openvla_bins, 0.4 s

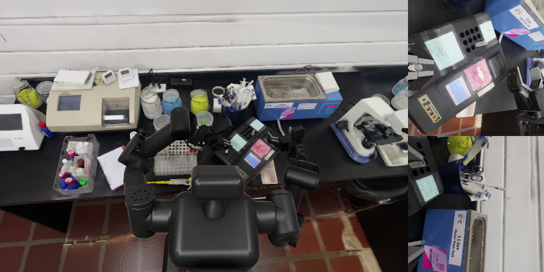R 356 -33 1141, -26 -64 72, 96 -22 15, 107. L 115 42 1114, 67 23 71, 25 83 -51, 11. Camera 1131, 2 -53 -85

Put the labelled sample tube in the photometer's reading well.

128 128 128 128 128 128 255 128 138 143 128 128 128 0
